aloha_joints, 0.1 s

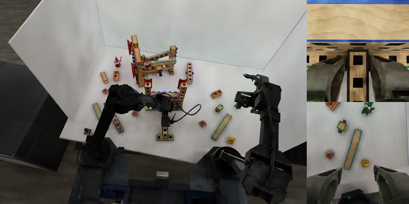R joints -21 -33 40 1 71 -4, 218 -362 266, 18 -7 -98, -30 -95 1, 55. L joints -53 28 24 53 30 78, 334 -4 40, 49 3 -87, 7 -100 0, 31. Camera -197 31 996, 50 3 -87, 7 -100 1
[-0.922, 0.494, 0.426, 0.919, 0.531, 1.353, 0.46, -0.369, -0.575, 0.696, 0.019, 1.231, -0.075, 0.81]

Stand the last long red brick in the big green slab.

[-0.893, 0.482, 0.439, 0.926, 0.521, 1.364, 0.00, -0.369, -0.575, 0.696, 0.019, 1.231, -0.075, 0.82]
